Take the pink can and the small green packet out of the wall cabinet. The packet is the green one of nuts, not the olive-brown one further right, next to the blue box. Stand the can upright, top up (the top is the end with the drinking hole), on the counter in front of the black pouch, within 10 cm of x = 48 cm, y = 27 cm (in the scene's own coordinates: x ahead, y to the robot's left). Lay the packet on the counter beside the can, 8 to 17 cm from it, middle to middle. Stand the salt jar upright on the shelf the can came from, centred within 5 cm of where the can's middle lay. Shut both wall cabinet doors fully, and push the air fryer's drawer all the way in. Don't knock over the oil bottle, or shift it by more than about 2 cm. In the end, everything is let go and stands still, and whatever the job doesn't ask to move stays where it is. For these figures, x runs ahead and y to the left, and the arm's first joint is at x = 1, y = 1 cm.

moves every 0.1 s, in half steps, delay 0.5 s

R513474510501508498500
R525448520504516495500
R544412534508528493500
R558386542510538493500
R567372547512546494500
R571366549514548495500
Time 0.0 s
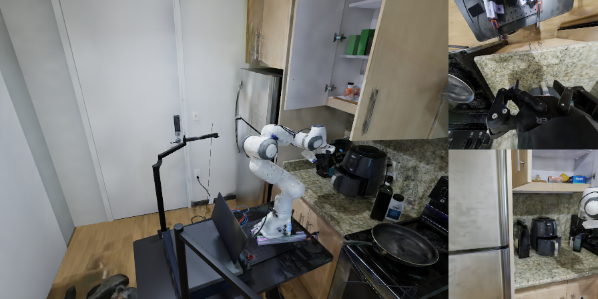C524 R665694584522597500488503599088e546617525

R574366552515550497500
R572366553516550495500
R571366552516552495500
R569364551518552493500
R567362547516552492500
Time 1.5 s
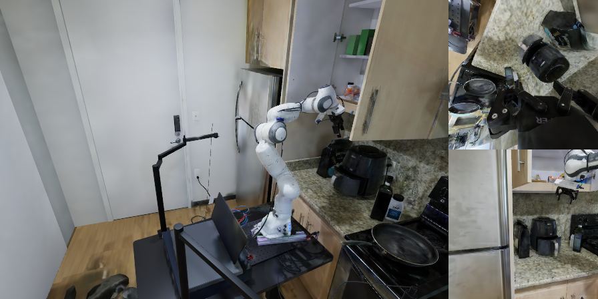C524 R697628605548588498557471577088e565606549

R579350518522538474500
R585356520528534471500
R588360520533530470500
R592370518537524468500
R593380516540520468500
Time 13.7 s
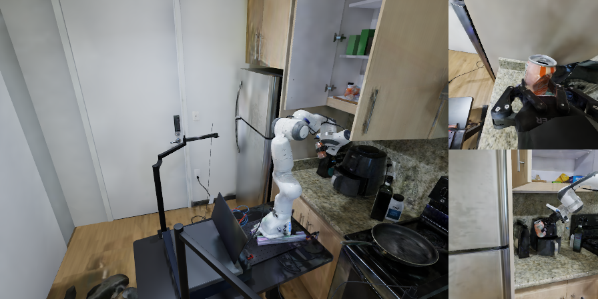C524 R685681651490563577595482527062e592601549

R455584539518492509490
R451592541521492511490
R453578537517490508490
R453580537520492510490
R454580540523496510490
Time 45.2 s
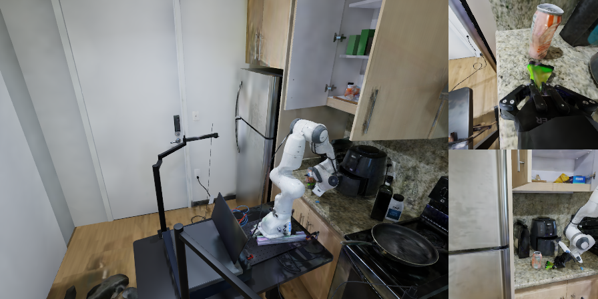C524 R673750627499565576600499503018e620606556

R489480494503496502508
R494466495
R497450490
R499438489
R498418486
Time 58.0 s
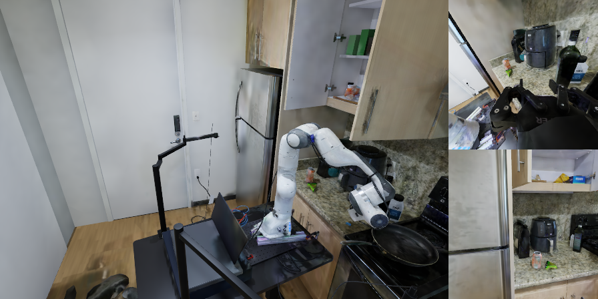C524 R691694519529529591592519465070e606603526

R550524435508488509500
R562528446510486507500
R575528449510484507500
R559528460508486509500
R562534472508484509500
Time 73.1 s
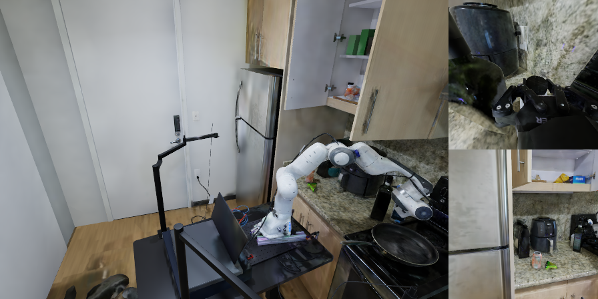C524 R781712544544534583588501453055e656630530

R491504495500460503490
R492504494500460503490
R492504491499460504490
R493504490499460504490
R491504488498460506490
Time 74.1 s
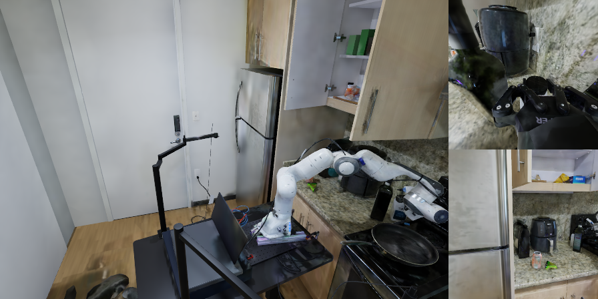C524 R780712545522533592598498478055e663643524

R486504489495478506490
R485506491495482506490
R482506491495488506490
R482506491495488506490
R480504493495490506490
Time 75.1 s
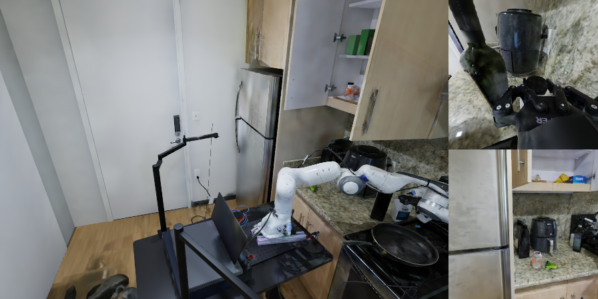C524 R780712545500532595600498500055e670665517

R497502498
hold
hold
hold
hold
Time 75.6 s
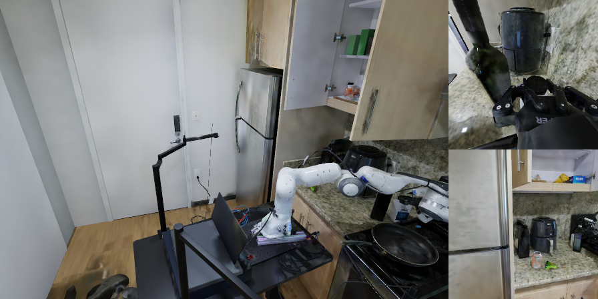C524 R779712544497533594600500503055e670667516

R502502501500500500532
R502500501500500500532
R502500501500500500532
R502494504501500498525
R504490505500506497517
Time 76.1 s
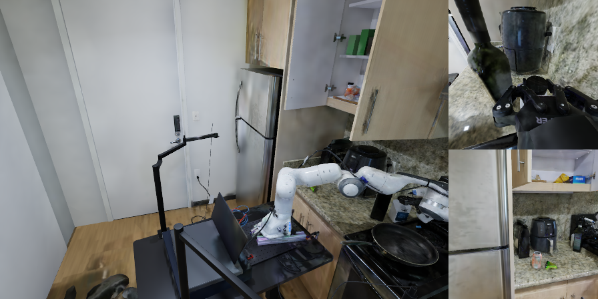C524 R778712544496534594600501504055e670668516

R505490504497510498508
R504494501494518498500
R506494499491526498500
R501494498490530497500
R494492501490532497500
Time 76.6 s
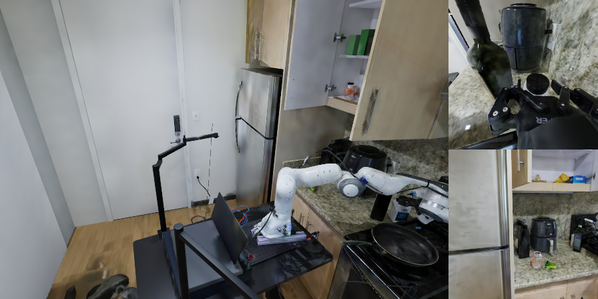C524 R778714543496535594600501504084e670668516

R488498503490530497500
R484506505490528497500
R481520508488522499500
R480532510487518500500
R481538511491512498500
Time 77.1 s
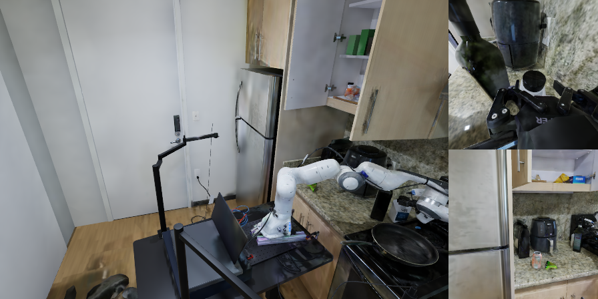C524 R781716542505541591600502494088e669660519

R483542509494508498500
R482540507497506498500
R488538503498504496500
R489532504498504496500
R494528505498504496500
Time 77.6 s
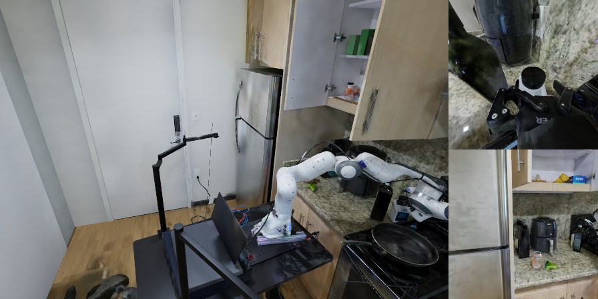C524 R781720541515548586598502482088e666648525

R495520506
R498514506
R498508506
R498506506
R498506506499504494460
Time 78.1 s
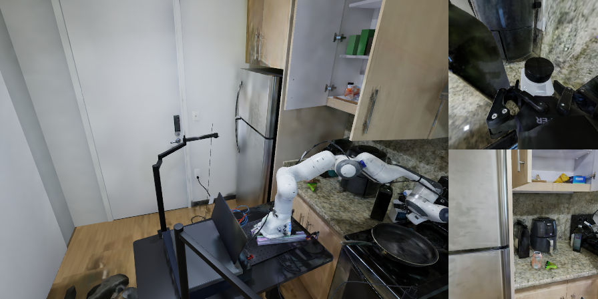C524 R779726541516550585598502481088e666647526

R498506506499504494460
R497502508501502496460
R497496508502502497460
R497494508501502498460
R500494507503502500460
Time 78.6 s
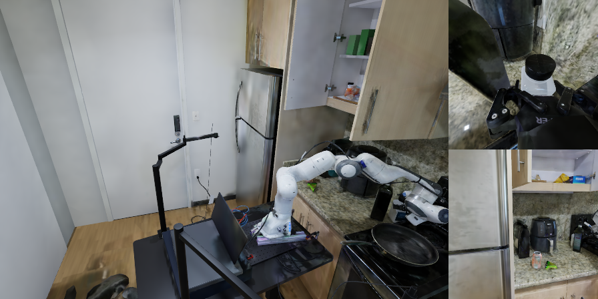C524 R779728541516550585598502480087e666647527

R500480507503502500460
R499468504
R500448503
R502426501503498500490
R503404500503494500490
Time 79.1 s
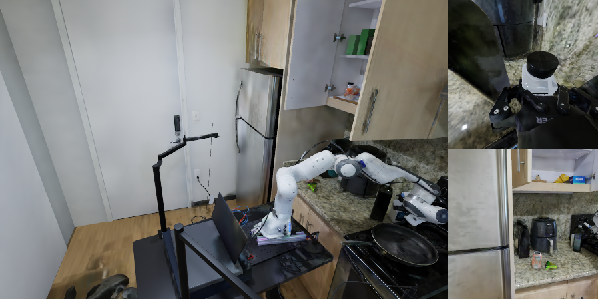C524 R779729541517551584598501479073e666646527

R500388497503488500490
R495380496503482502490
R494378495502478507490
R494408488501482508490
R494438485501488508490
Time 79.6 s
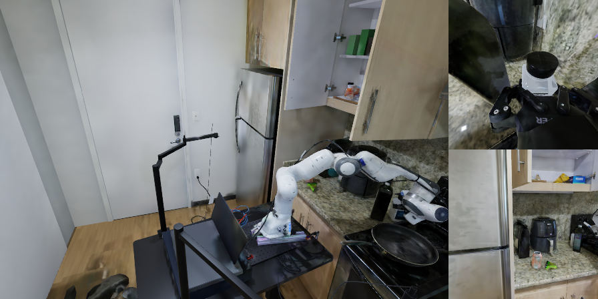C524 R779726543518551584598500479073e665644528

R494464485501492508490
R493478487501494508490
R494480488500494510490
R494480488501494508490
R497478490501494506490
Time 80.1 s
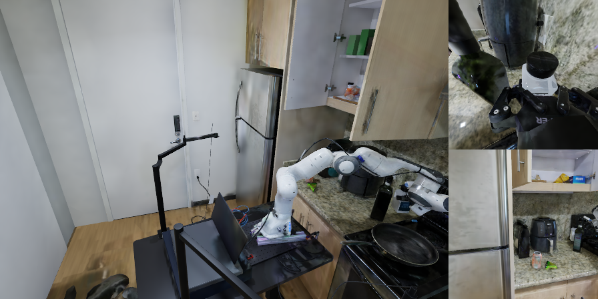C524 R780711544514550586599497486073e663642527

R505476494
R508474499
R512476504
R511482506
R506490505
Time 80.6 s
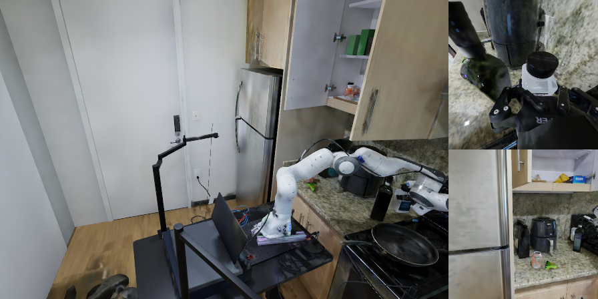C524 R778710543511550586599500487073e663642526

hold
R499504502
R499504502
hold
hold
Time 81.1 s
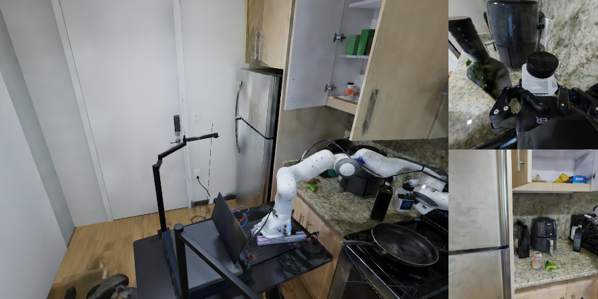C524 R779707542509550586599501489073e664644525

hold
hold
hold
R494488475500502500490
R489476451503504500490
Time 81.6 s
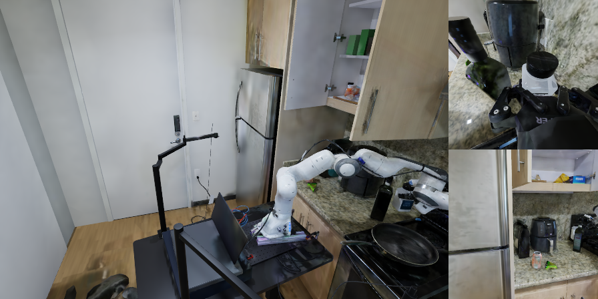C524 R779707542509550586599501490073e664645524

R479464429503506500490
R470454414506506499490
R464446409507506498490
R470454437507504498490
R467458442507502498490
R462462445507502498490
R455462437507502498490
R460466444505502496490
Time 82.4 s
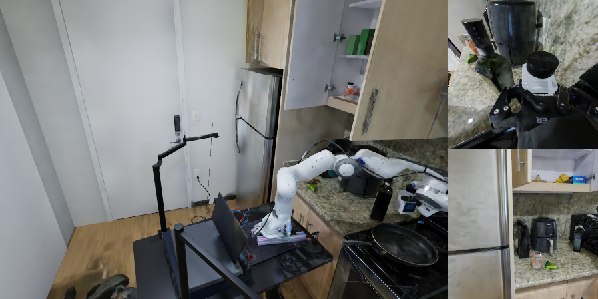C524 R777705532511550586599501487073e663644522

R452464441506502495490
R446464438506500495490
R437464434505500496490
R445468447505500496490
R440468446505502496490
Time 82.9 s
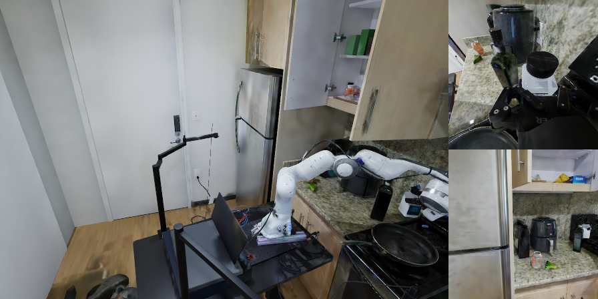C524 R772699519513549586599502484073e660642516

R438468447505502496490
R428468442505500496490
R438472452505500496490
R434472452505500496490
R432472450505502496490
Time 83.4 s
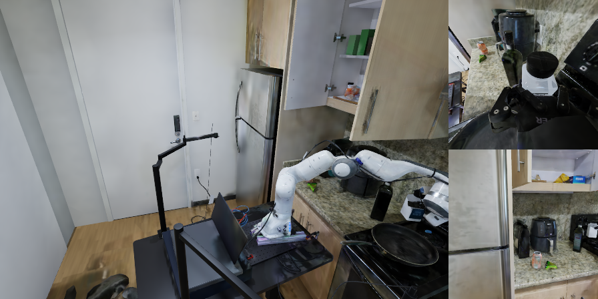C524 R764695506515548587598501482073e657640511

R426472448505502496490
R436474458505502496490
R432472457505502494490
R427472457504502495490
R421472452504502495490
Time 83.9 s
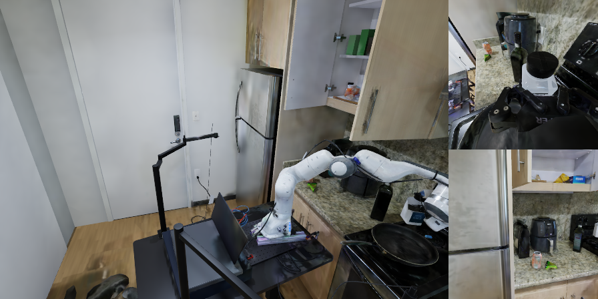C524 R754691495516547587598502481073e653637507

R432474463505502496490
R427474464505502494490
R424476464504504495490e455460490
R415476462504504495490
R428476472504504495490
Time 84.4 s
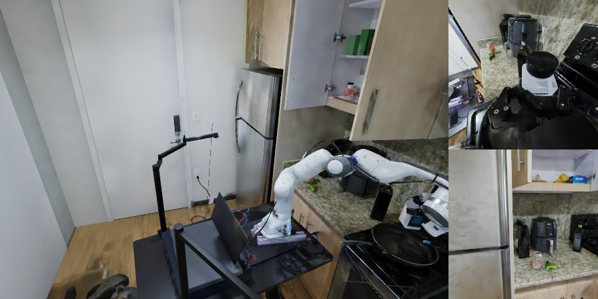C524 R744689484518546587598502479073e649634504

R421474482505504494490
R415478490505504494490
R405480492504506495490
R418480498504504495490
R415484518504506495490
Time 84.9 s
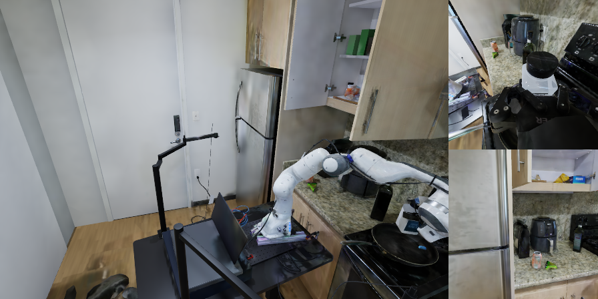C524 R731687473520547586597502476073e643631502

R412490536504506495490
R405496551502506494490
R425498548500506493490
R436502564499506492490
R445508581498504493490
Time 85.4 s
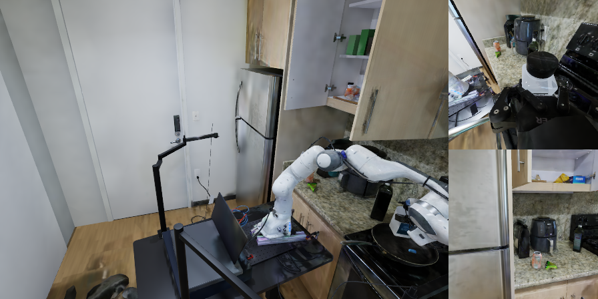C524 R718685468523547585596503473073e637625502

R444514596498504493490
R454512586496504495490
R458512591498502493490
R458512597498502493490
R458514604498502493490
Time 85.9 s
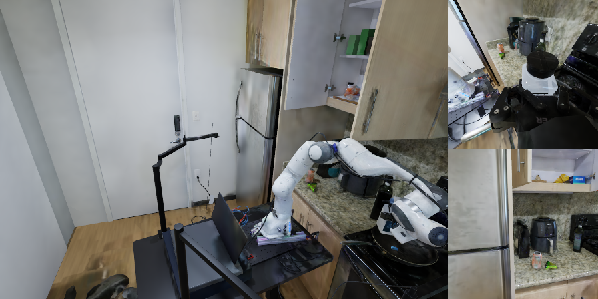C524 R704685472525545586595503470073e628616508

R464510589496502495490
R466510593496502495490
R470508598495502494490
R470510608495502494490
R474508593496502495490
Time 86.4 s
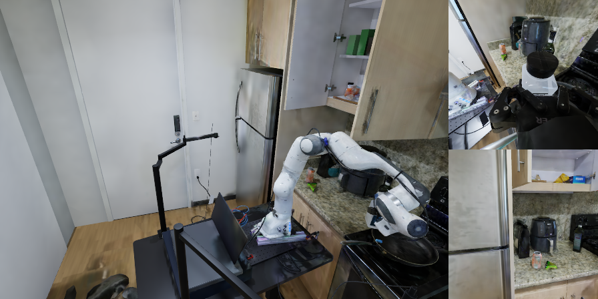C524 R697688485526545586595503470073e620609516

R474506596495502496490
R475506597
R477508606
R480504591
R484500596
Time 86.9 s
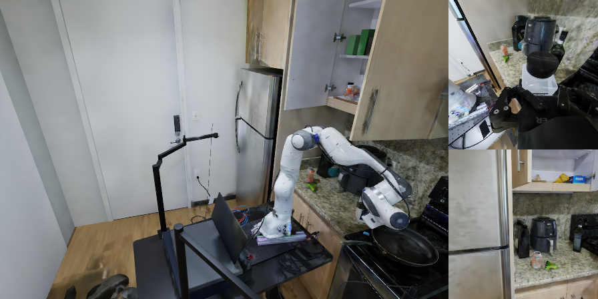C524 R692691500526544586595502470073e610604523

R487498599497506498490
R489498605498508499490
R493496591500508497490
R499492593500510497490
R502490595500512497490
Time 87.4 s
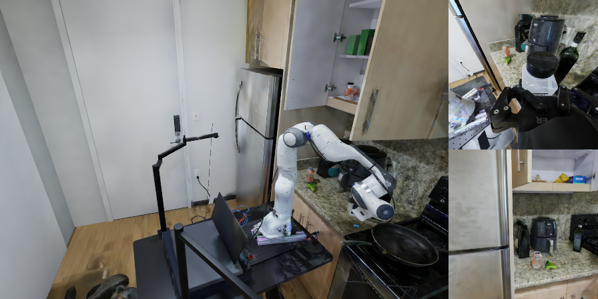C524 R689694516525544586596501471073e600601530

R506488603500514497490
R504488589500512497490
R503484591500512497490
R506482590500514497490
R510480599500516497490
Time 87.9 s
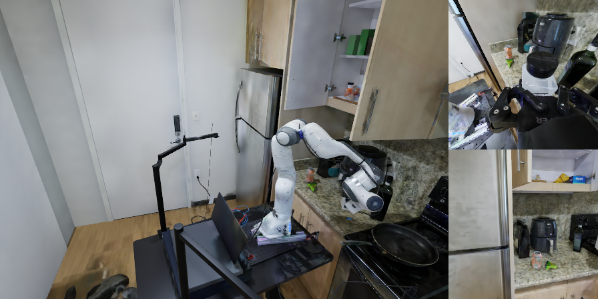C524 R687695531525545586596502471073e590600535

R508482585500514497490
R508478585500514497490
R512474585500516497490
R516470591500518497490
R513474575500516497490
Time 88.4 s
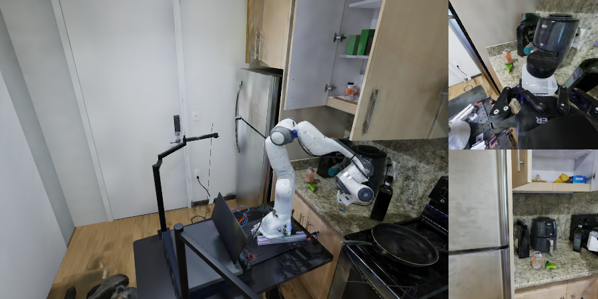C524 R688695547527545585595502469073e581601541

R513468575500516497490
R517462573500516497490
R522456580500518497490
R517462566498516499490
R520444579498518499490
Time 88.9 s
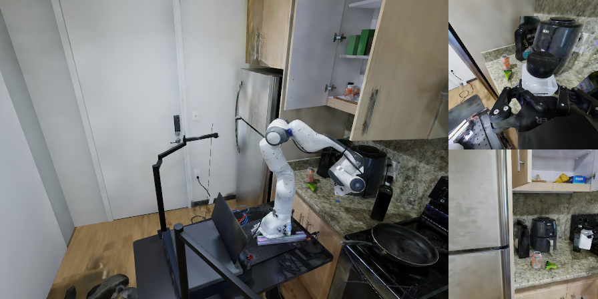C524 R691692563531545584594502465073e573603545

R527424589498520499490
R533398598500520497490
R535374602500518497490
R534354590500516497490
R533342576500514497490
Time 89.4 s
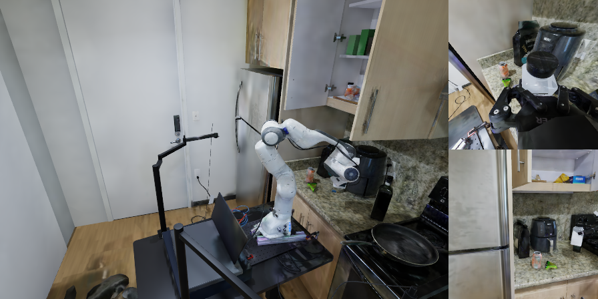C524 R694686578535545582592501460073e565606548

R529334560501512496490
R525334547500508497490e486508499
R520334533497506498490e495502496
R518332526497502500490
R515328519
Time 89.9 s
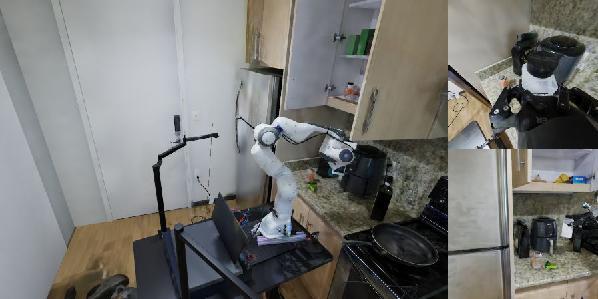C524 R698669596539546579589502455073e557609550

R512326514499498502490
R515326507
R520328500499496502490
R528328496
R535328491
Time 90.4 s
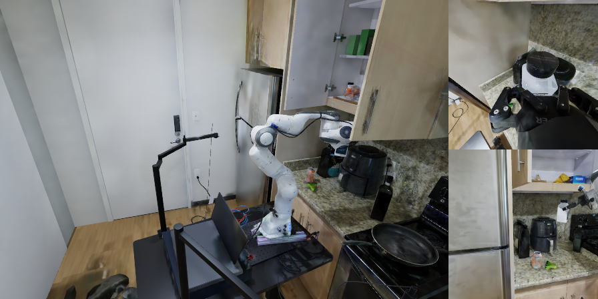C524 R700640606541546578588500453073e554611551

R541328486
R546328483
R557330478500506503490
R566330473500510503490
R583346468500516503490
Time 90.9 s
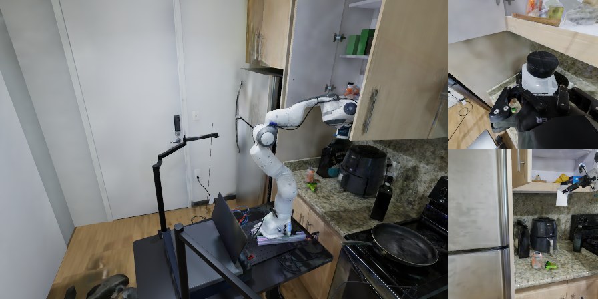C524 R698609609539547579590499456073e557609550

R592362465502522501490
R579404473502518501490
R559442485502510501490
R541468496
R530480500
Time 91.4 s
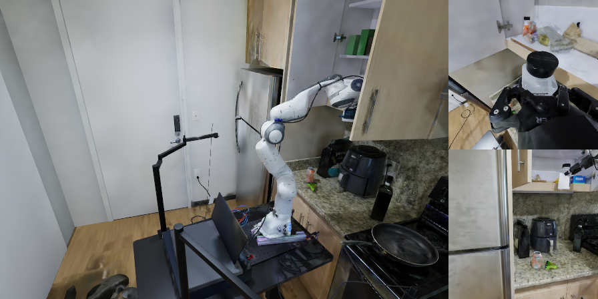C524 R702580606541547578589499454073e568605549

R523484500
R521486499
R518488499
R514492498
R511496499
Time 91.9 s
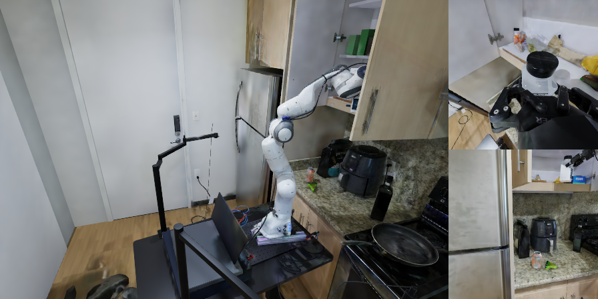C524 R710567602546547575585500448073e579602548

R506498499
hold
hold
hold
hold
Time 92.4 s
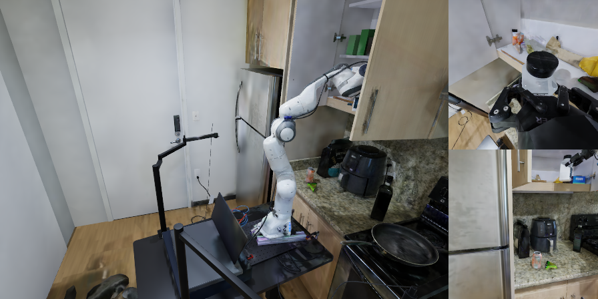C524 R712565602547547575585500447073e582601549

R517484498500506500490
R536468492500508500490
R565446492500514500490
R590430491501516498490
R608436505501518498490
R613444517502518497490
R597458522504512498490
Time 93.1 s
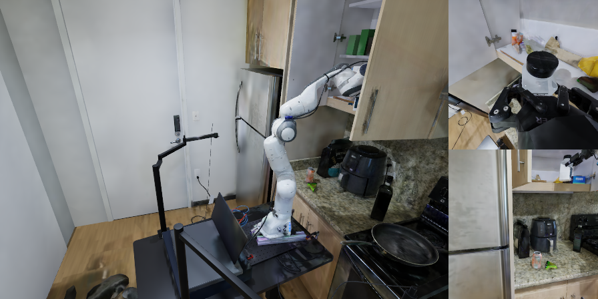C524 R713564602547547574584501446073e584601548

R590470534504512498490
R589478541504512498490
R572482541502510497490
R574490552504508498490
R577496557504508498490
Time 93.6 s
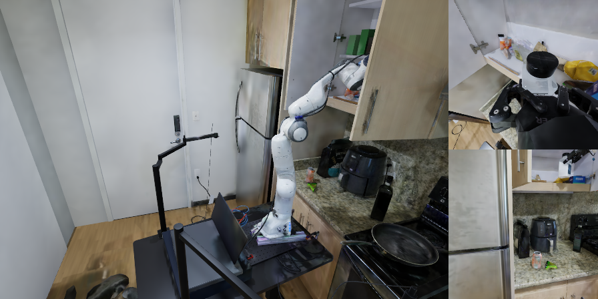C524 R727556601555549567577500437073e598601547

R562496550504506495490
R560506556502502497490
R556516558
R549528558501498498490
R543536559
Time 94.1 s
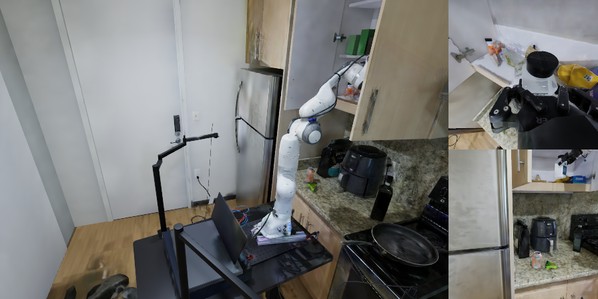C524 R740555606561550561571500430073e612603546

R529536548
R515536537
R504532528
R495530526
R487522523496496495490
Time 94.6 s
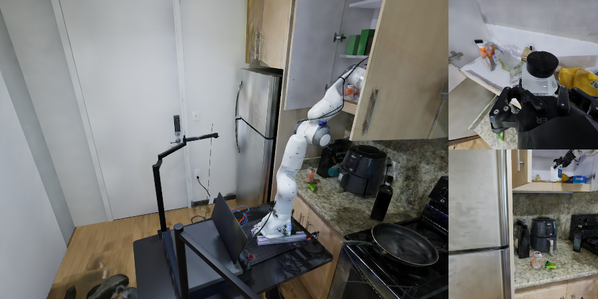C524 R750560612562551559568501427073e623606547

R484516521496496495490
R482510517496496495490
R483510515496496495490
R486510515498496496515
R487508513498494496515
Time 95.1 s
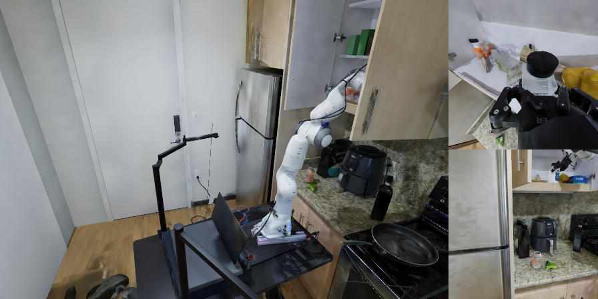C524 R755565615563550560568503427073e624607548

R490512510497496498515
R494524505494496501509
R490536493494498505500
R485534481495498506500
R471522465
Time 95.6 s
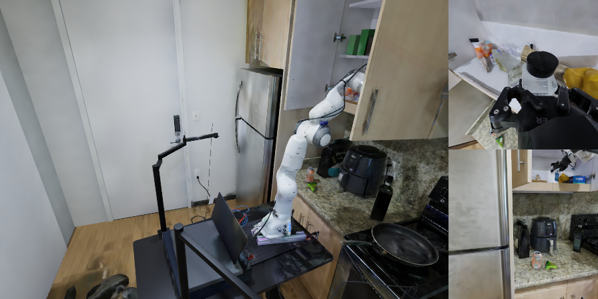C524 R754564616563549560568502427076e623606548

R459512458
R455512460
R456514466
R461520475495500506500
R469522481495498506500
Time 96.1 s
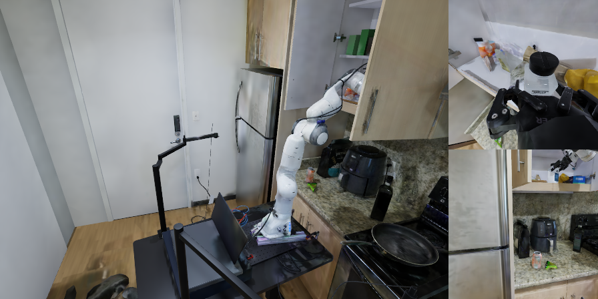C524 R752564616563548561570500428088e618604548

R473524486495498506500
R476522489495496506500
R476520492495496506500
R478518493497496508500
R479518494497496508500
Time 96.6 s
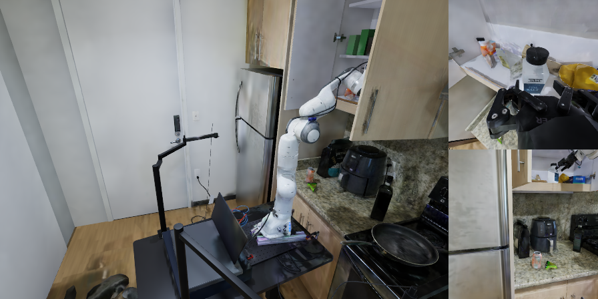C524 R745562608564547560568500427088e608602547

R483518499497496508500
R486518502497494508500
R490518507497494508500
R491518508497494508500
R493516510494494508500
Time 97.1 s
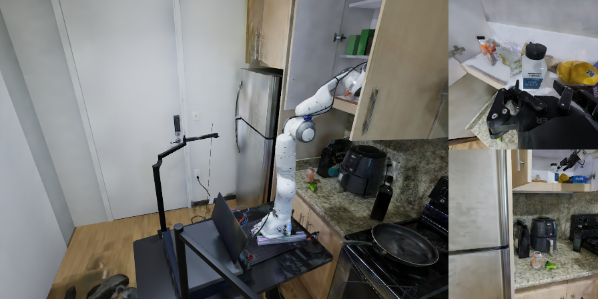C524 R742563605565547560568499426088e603601548

R493516510495494506500
R495510506496496505500
R499504504
hold
R503498502
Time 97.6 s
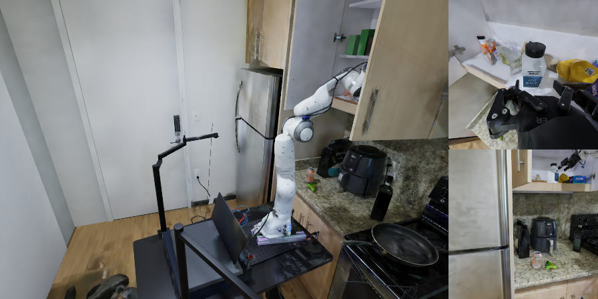C524 R741563604565547560568500426088e601601548

R503496502
R504496501
R504498501
R507500500
R507500500
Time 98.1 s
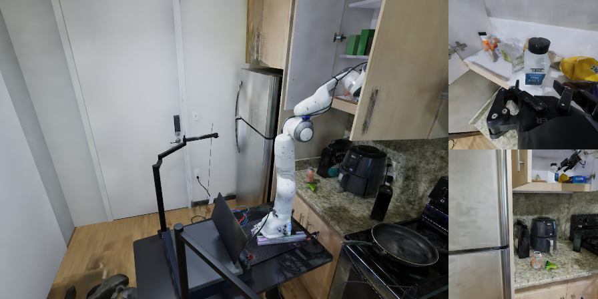C524 R740566605563550560569500428088e601601548

R504500501
hold
hold
hold
hold
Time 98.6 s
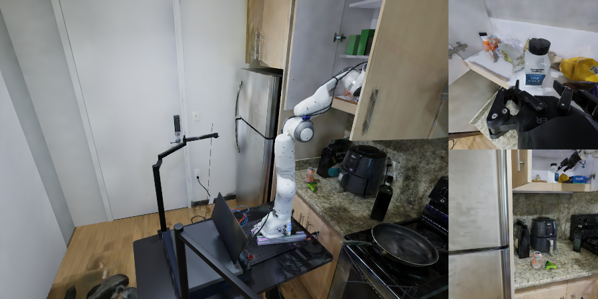C524 R740565605562549560569500428088e602601548

hold
hold
R477502480497496500460
R456504459493494500460
R435504440490490497460
